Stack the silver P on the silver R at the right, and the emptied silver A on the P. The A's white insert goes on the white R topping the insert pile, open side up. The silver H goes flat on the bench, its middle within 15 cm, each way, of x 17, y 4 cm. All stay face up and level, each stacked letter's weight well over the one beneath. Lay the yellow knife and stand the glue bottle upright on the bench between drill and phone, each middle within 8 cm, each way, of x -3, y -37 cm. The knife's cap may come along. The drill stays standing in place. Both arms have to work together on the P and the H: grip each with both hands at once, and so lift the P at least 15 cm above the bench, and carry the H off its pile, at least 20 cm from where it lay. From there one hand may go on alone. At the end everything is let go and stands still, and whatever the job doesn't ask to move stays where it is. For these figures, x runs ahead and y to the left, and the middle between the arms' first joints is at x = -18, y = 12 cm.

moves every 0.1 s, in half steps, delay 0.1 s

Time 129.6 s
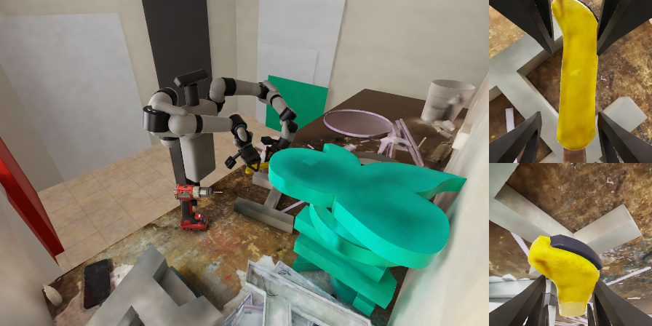C535 R511658473533593514463499593040e428580434 L525657478447581476460500591050e524602577

R502498496
hold
L501480502
L504458502
L517448518501502494500
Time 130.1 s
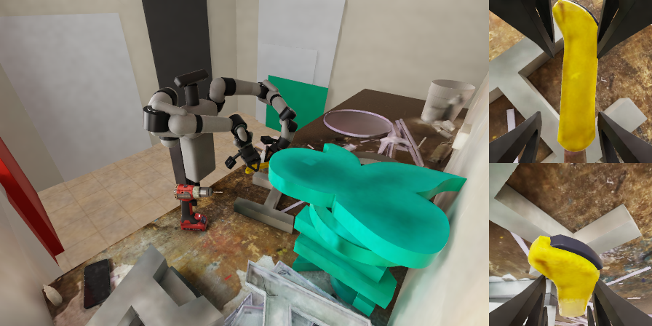C535 R511658473533593514463499593040e428580434 L525655478447581476459501591050e524601577

L528446532499504488500
R486490486500502500490 L538460546500504483500
R472480473500506500490 L541470554498504479500
R458472463501510502490 L545476559500504478500
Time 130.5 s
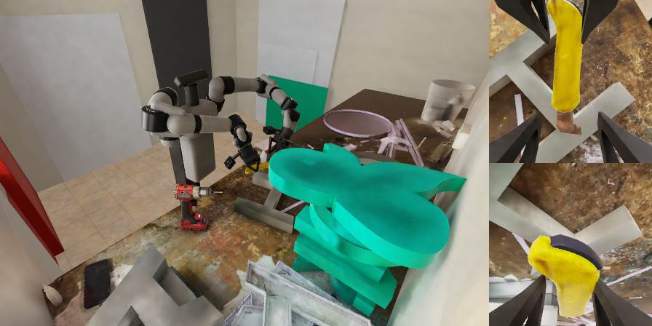C535 R510657471533593514465499594040e425579435 L530647484454585476461505592050e521595581

R452468460499510503490 L547476560500502478500
R448466458499512503490 L546476561500504478500
R446468459501512502490e431494505 L545478559500504478500
R446470459501514502490e431498505 L546480561500502478500
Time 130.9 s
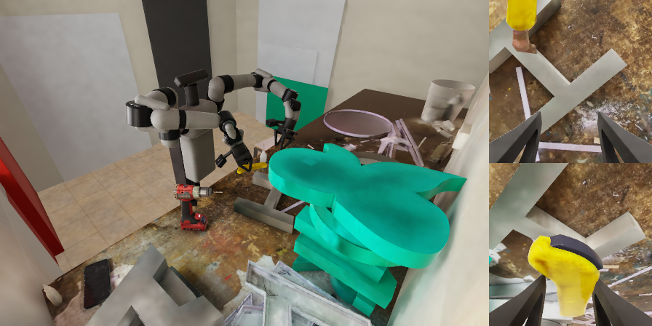C535 R502651463534593510472500596040e414576436 L539642495467591475464512593050e516590589

R448470458501514502490 L545480559500502478500
R443476459502514503490 L543478558499500481500
R444474460501514502490 L542478551499500484500
R444472460500516500490 L542480549499498484500
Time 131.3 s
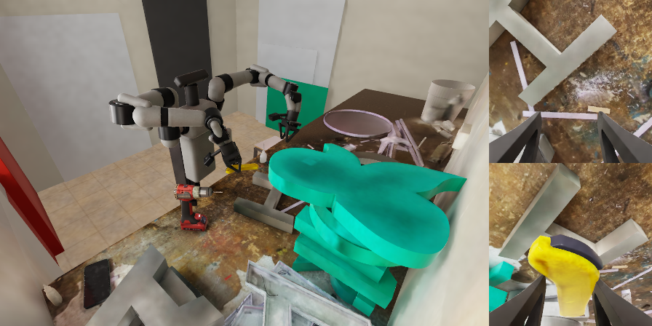C535 R491646455534594508481498598040e400575438 L547639506478595476468516593050e510586595

R444472460498516501490 L541482547500498486500
R443476459499518503490 L539482544500498486500
R444476460501518502490 L535484541499498488500
R441480463501518502490 L532484536499498488500
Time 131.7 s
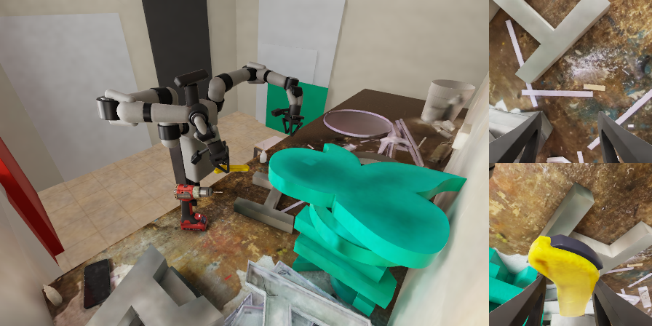C535 R481640446534594504494499600040e389574444 L553636514487596475470520593050e506584598

R441480463500518500490 L532486536499498488500
R440482461500518500490 L527486533499498488500
R440482461501518502490 L527486533501498490500
R438486462501520502490 L525486529499498491500
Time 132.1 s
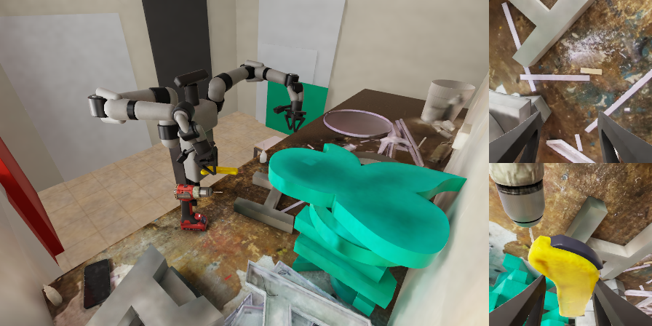C535 R470636438534594499506498600040e378575451 L558634520493597475470522593050e503582600

R440488461500522500490 L526488528499498491500
R438490458498522501490 L523490528499500491500
R439492459500522500490 L522490526500500493500
R437496460501522502490 L520490525500498493500
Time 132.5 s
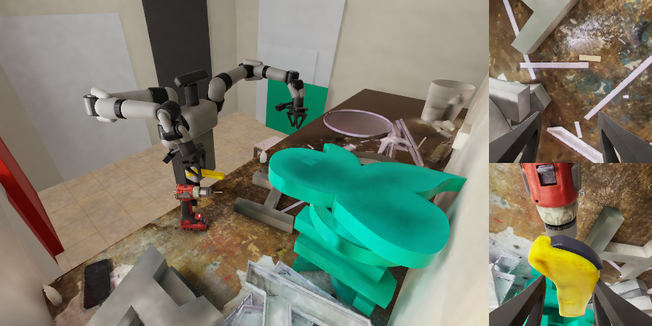C535 R458634430533594494521499598040e370577458 L562631525499597474472524593050e501581601

R436500461501524502490 L518490524502498492500
R437502463500524500490 L513494515
R437506463500522500490 L508496509
R436510461500522500490 L505498504
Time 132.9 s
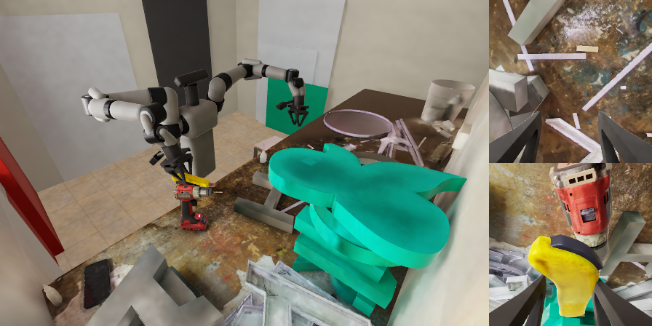C535 R446634422532594489536499593040e365579464 L564631528502597475472525593050e500581602

R438514465500522500490 L505498504
R439520466502522499490e485498532 L505498504
R440524468502522499490e488496529 L505498504
R441538472504522502490 L505496504
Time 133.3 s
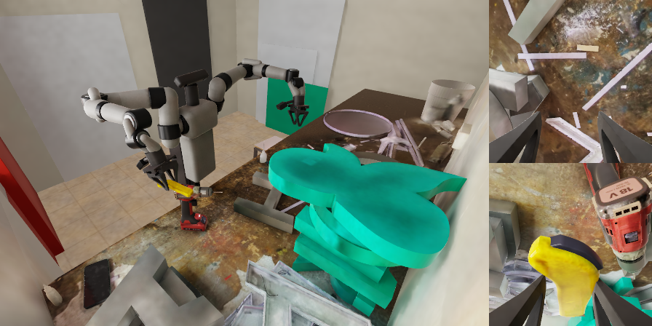C535 R434636413530594483550500587040e361580470 L565630528503597475472525593050e500580602

R443542476503520501490 L502498503
R446538469498518501490
R445542472500518500490
R450546476500518500490
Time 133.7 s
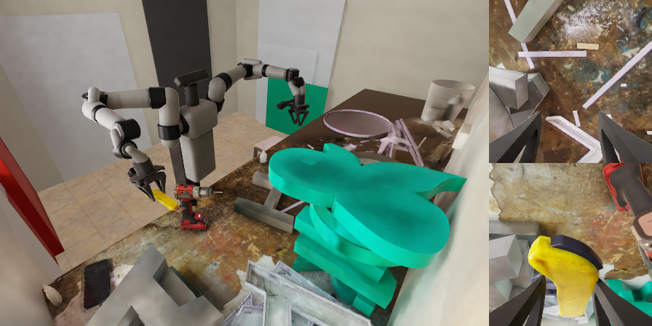C535 R423644408527594479561500579040e359581474 L565630528503597475472525593050e500580602

R449550479503516501490
R452552479501514502490
R452554479500514500490
R458554485500514500490
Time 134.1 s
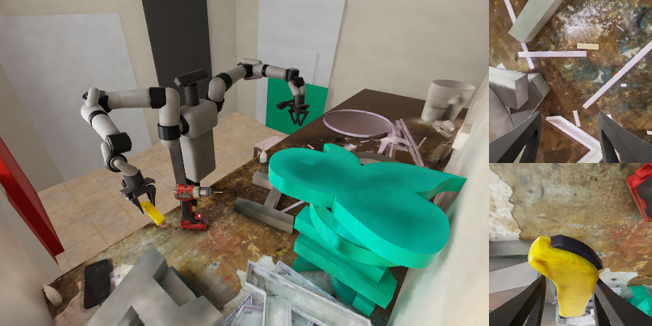C535 R414654403525594477569499572040e359581475 L565630528503597475472525593050e500580602

R457556483501514502490
R460558484500512500490
R461560485501512502490
R468558488499508503490
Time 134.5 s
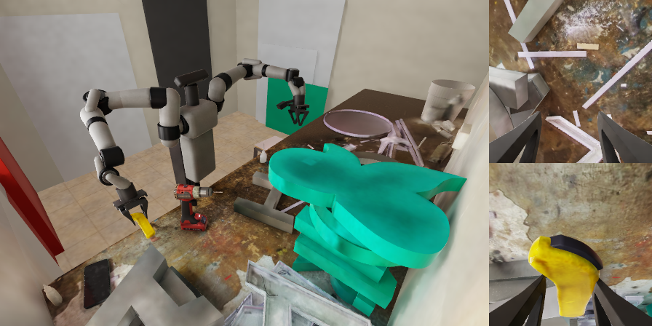C535 R406665399524594475576498565040e360581474 L565630528503597475472525593050e500580602

R472554487498508501490
R474552491501506502490
R476550490501506502490e519490471
R483546492500506500490
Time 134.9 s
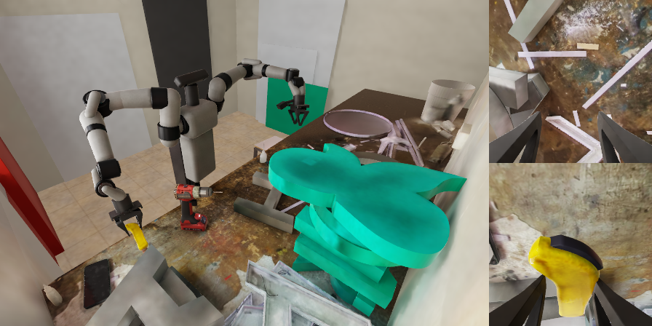C535 R399676396522594472579499561040e362581470 L565630528503597475472525593050e500580602

R483548500
R480546499501504502490
R486540497501504502490
R492538498
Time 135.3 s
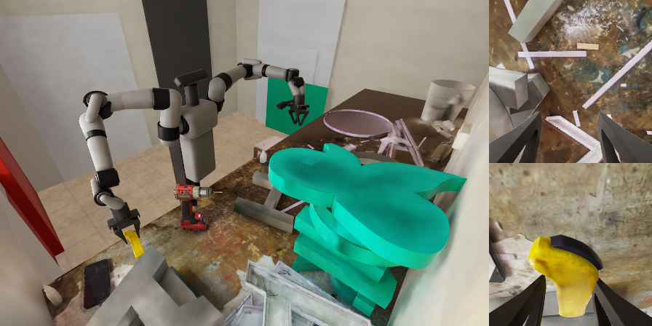C535 R396684395521593472581499558040e365580465 L565630528503597475472525593050e500580602

R491536497501504502490
R490534499
R491530501
R496520501
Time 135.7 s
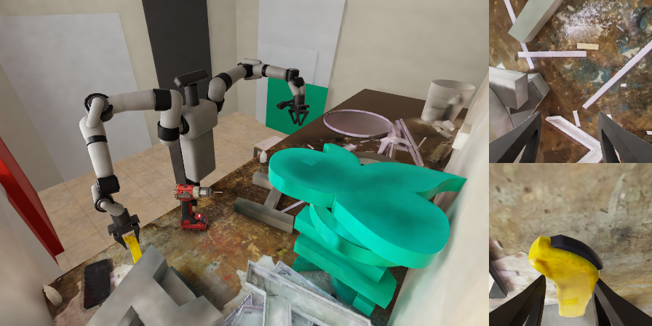C535 R394691394520594471583499556040e368581460 L565630528503597475472525593050e500580602

R497518502
R498518501502502499490
R495520503
R497512502
